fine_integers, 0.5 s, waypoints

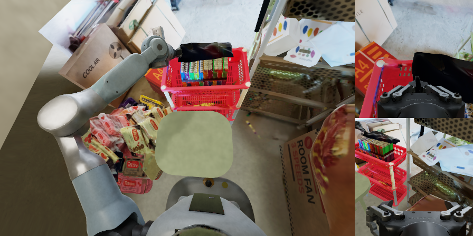R 297 -574 864, 71 38 -59, 49 -87 3, 104. L 764 147 734, 65 -12 -75, 1 -98 17, 9. Camera 163 -2 1330, 36 20 -91, 7 -98 -19
29673,-57369,86402,-25446,-6806,-13062,10360,76351,14717,73397,28008,1097,10245,948

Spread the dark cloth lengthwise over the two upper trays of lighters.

29673,-57369,86401,-25446,-6806,-13062,10360,73799,14862,73382,28002,1085,10233,0
